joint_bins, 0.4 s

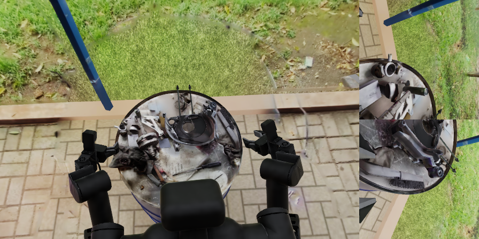R joints 4 -15 -13 -133 31 69 73, 432 -303 124, 66 38 -65, 48 -87 -2, 57. L joints 1 11 13 -134 -23 72 -52, 469 322 134, 79 -22 -57, -27 -96 0, 107. Camera -31 24 1245, 46 -2 -89, -8 -100 -2

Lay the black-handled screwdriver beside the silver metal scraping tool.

128 90 151 128 110 122 149 109 128 128 128 128 128 128 128 255
